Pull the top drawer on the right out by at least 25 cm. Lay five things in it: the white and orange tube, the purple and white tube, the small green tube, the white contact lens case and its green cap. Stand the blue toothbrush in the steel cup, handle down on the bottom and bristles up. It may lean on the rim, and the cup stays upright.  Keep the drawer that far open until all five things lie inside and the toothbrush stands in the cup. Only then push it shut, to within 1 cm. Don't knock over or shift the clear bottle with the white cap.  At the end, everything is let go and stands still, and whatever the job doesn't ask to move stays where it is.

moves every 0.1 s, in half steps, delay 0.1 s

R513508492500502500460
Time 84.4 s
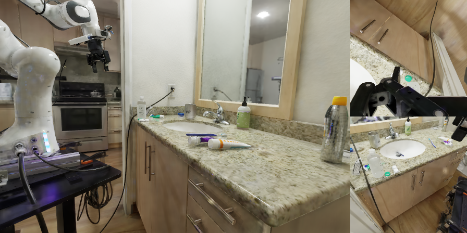C508 R401477490514598516412506546088e343413369

R526516484500502502460
R557528472500504502460
R584538464502506502468
R622550461502506502478
R646558464503508504489
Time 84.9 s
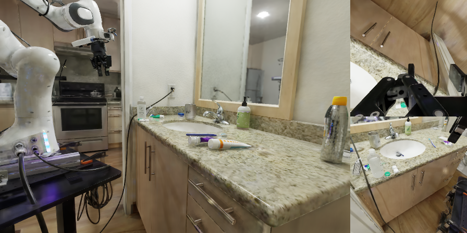C508 R407481487513598516413503549048e343412370

R662566462503510506500
R668570461501510508500
R669574455501514508500
R669576449501516510500
R665572439503520510500
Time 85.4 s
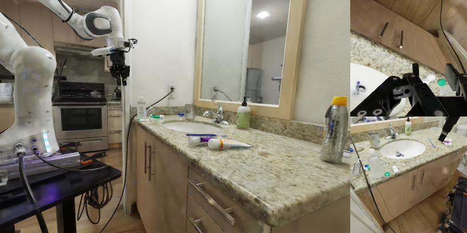C508 R434493479509598519418496557042e349405380

R664572431504522512500
R657572420506524513500
R650572413508528517500
R640574404511532519500
R635574397513534518500
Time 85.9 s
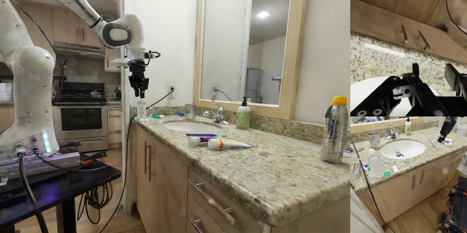C508 R460508464503597523430485570042e364398393

R626574388514536516500
R621574381514538516500
R610574374516538516500
R603574371518538516500
R593572366520538515500
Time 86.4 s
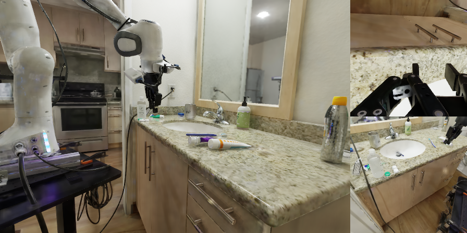C508 R478520444499594534451470582042e379396403

R586572361520540515500
R579572354522540513500
R574572349524540513500
R566572346526540511500
R561572342527540508500
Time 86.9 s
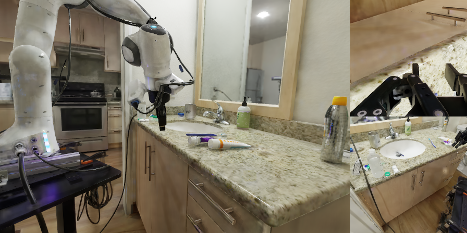C508 R491534415504587550483451586042e403403418

R556572345531540506500
R550570346533542504500
R546570346534542501500
R541568345534542497500
R539564343536542495500
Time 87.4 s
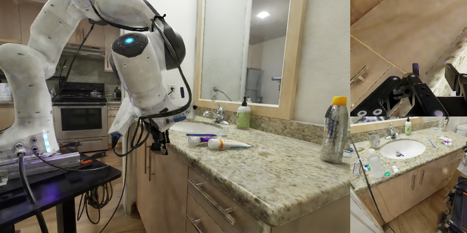C508 R496546385518576562511436576042e425418412

R535562342535542491500
R538560347535544489500
R540558351536544485500
R554554380538548481500
R568550404539552478500
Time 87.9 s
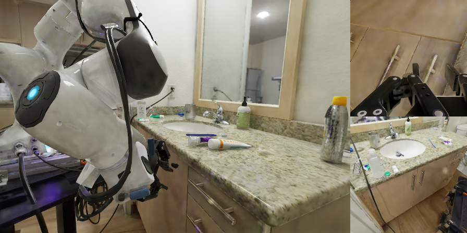C508 R500558356542561567528421555042e435435392

R591544443541560474500
R609538473542564470500
R620528504540564466500
R618522520536562467500
R606518526525548474500
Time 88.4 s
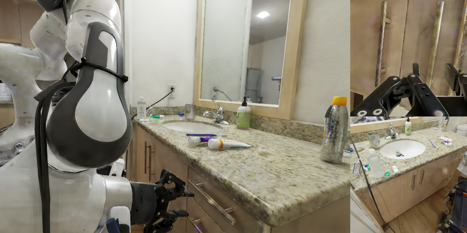C508 R516566348576534555526406522042e437448379

R590516526516534482500
R569508517507520489500
R555504505501512492500
R537500493497508496500
R525502489495506497500
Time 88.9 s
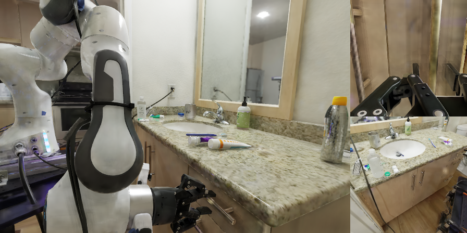C508 R529569354587521544520402508042e439453379

R514502488
R513504488
R511504490
R511504490
R509502493
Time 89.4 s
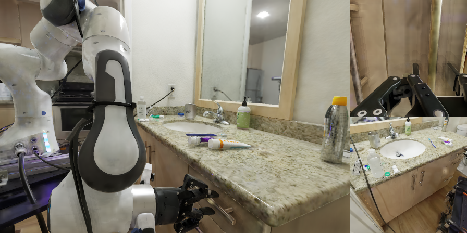C508 R531569354588521543520402509042e439453379

R507502495
R503500495
hold
hold
hold
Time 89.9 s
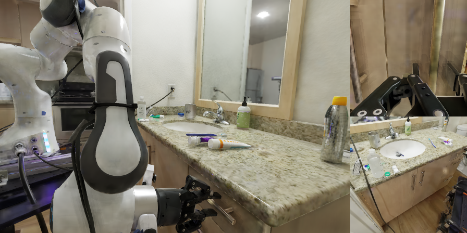C508 R532569353588521542519402510042e440453379

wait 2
R501498504
R501496504
R501496504502498500460
R500496502500498500460
R500496502500498502462
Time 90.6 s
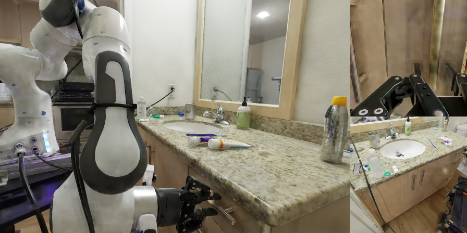C508 R532569353588521542519402509033e439454379

R498496502500498502472
R498498502502498502482
R496498503500498502487
R496498503500498502486
R496498503500498502486
R496498503
R496498503
R496498503
R496498503
R481498495
R464498487
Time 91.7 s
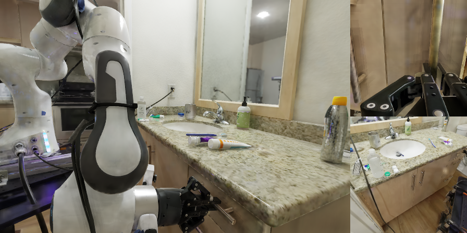C508 R532569353588521542519402510013e439453378

R431498471499498506490
R401500457497498510490
R367500440495496521490
R343500429490496532490
R330502424489496538490
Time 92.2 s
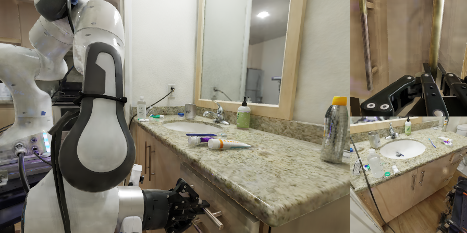C508 R524569349585526545523403513013e438451377

R328502423486496542490
R332502424486498544490
R339502427484498545490
R343502431484498545490
R347502432486496546490
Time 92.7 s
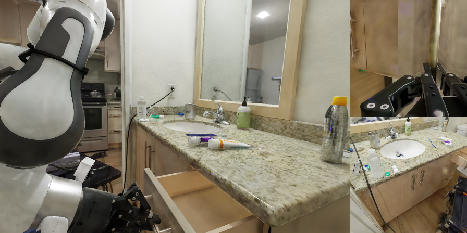C508 R492570334571552548547415524013e433442375

R363500440488496542490
R376500446489498538490
R406500460492500527490
R432500473493500521490
R460500485496502513490
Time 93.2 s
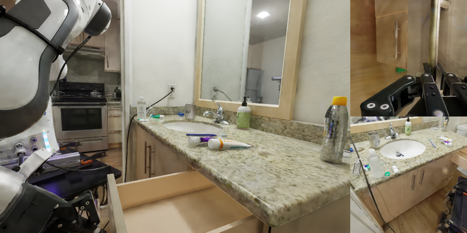C508 R471570323555569546563429531013e430437376

R479498495497502508490
R490498499
R492498501
R492498501
R492498501
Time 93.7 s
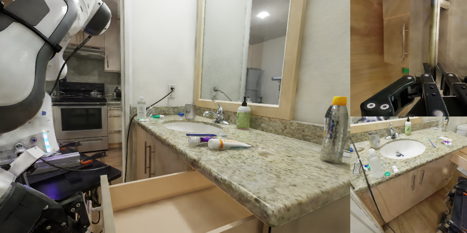C508 R466570321552573546566433533013e430437376

R494498501
R494498503
R494498503
R496498503
R499498504
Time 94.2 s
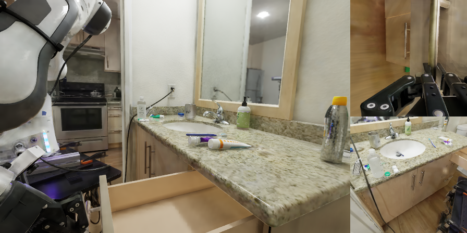C508 R466570321551574544567434533013e430436377

R501498506
R501498506
R501498506
R501498506502500498514
R501498506502500498514
R501498506502500498514
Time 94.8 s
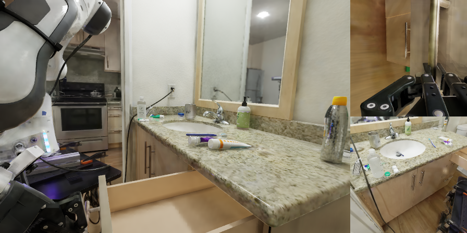C508 R465570321551574544568434533017e430436377

R506496501500500498505
R512496496
R514496496
R512500496
R507502495
